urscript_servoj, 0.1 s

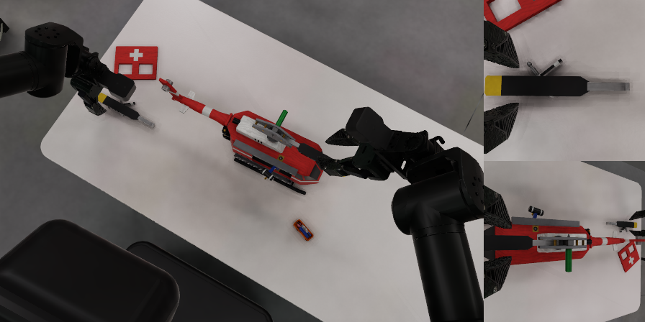R joints -57 -47 64 -85 -19 21 63, 498 -137 234, -1 60 -80, 100 2 1, 36. L joints -52 54 -89 -67 1 13 -48, 411 423 14, 0 -3 -100, -100 -3 0, 45. Camera 168 -121 1179, 23 13 -97, 49 -87 0
servoj([-0.9874, -0.8167, 1.1227, -1.4844, -0.3384, 0.3635, 1.1038]) # right
rq_move(158) # right
servoj([-0.9118, 0.9498, -1.5455, -1.1629, 0.0236, 0.2217, -0.8408]) # left
rq_move(134) # left

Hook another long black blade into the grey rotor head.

rq_move(155) # right
rq_move(255) # left
